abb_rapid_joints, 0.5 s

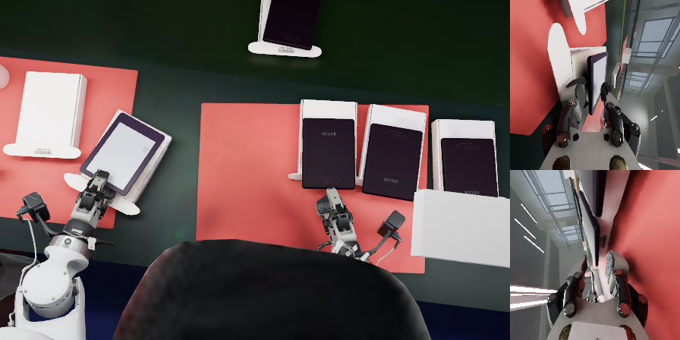R joints -117 -62 69 -108 14 -11 -10, 324 -144 46, 92 31 -26, -26 -3 -96, 34. L joints 127 -93 -110 -116 2 1 -26, 296 334 69, 90 -7 -42, 41 -15 90, 24. Camera 184 0 1004, 18 2 -98, 12 -99 0
T_ROB_R: MoveAbsJ [-116.8,-62.3,68.5,-107.8,14.0,-11.1,-9.6], vmax, fine, tool0;
T_ROB_R: g_MoveTo 34.2;
T_ROB_L: MoveAbsJ [127.2,-93.5,-110.3,-115.5,2.3,0.7,-25.8], vmax, fine, tool0;
T_ROB_L: g_MoveTo 24.3;

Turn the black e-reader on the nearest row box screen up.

T_ROB_R: MoveAbsJ [-112.3,-63.7,68.1,-105.3,14.8,-9.0,-8.6], vmax, fine, tool0;
T_ROB_R: g_MoveTo 0.0;
T_ROB_L: MoveAbsJ [129.6,-92.7,-110.7,-117.1,3.5,3.4,-25.8], vmax, fine, tool0;
T_ROB_L: g_MoveTo 27.0;
